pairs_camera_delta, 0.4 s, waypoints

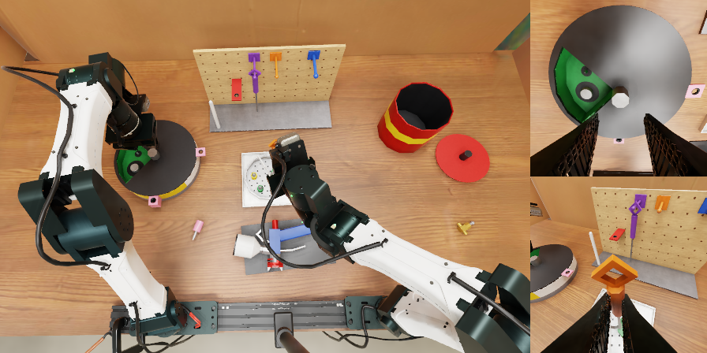R 25 -50 677, -37 -65 66, 91 -39 13, 13. L -296 -78 749, 3 34 94, 100 -9 0, 49. Camera 801, -1 -34 -94

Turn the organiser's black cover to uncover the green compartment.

R: position x=+18 y=-10 z=-3 rotation rx=+2.4 ry=+3.7 rz=+5.2 grip=-13 | L: grip=+1
